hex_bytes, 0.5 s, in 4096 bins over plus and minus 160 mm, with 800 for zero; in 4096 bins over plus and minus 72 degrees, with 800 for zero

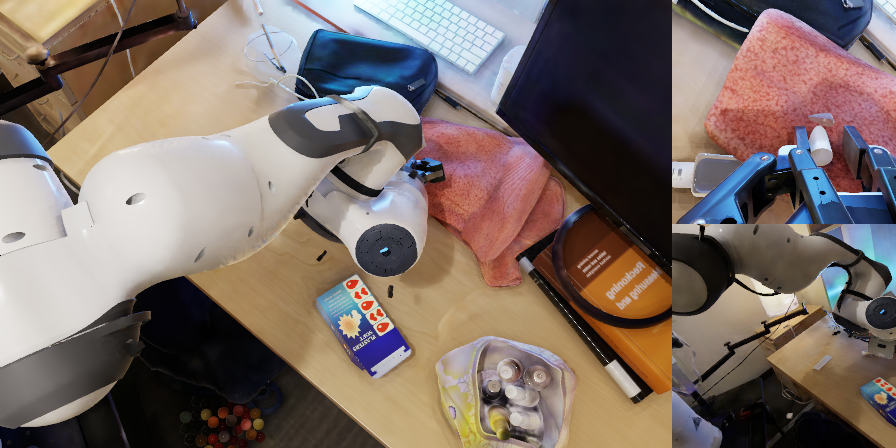R 108 867 513, 15 67 72, 95 -30 8, 31. Camera 923, 0 90 43, 100 0 0

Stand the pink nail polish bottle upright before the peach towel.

7CB7C67E98067FB7F6FFF
